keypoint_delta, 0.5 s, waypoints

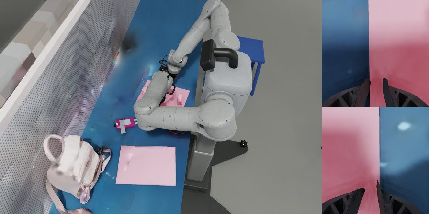R 45 1161 999, -18 98 7, 33 -1 94, 18. L -23 1161 819, -10 99 4, 33 0 95, 18. Camera 1174, 0 82 58, 100 0 0

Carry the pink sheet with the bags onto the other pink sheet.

R500501503504500516492500481 L499501499494500484505500518
